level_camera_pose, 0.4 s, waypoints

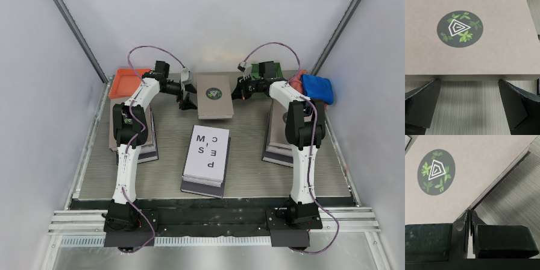R 133 765 658, -78 50 38, 59 37 72, 0. L -47 757 638, 93 38 4, 5 1 -100, 92. Camera 853, -1 87 50, 100 2 0
R533691414422550538559537572000 L488689410593538504505501400092

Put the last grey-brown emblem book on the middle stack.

R522656389409529531539531586000 L493654385597523492490509401092
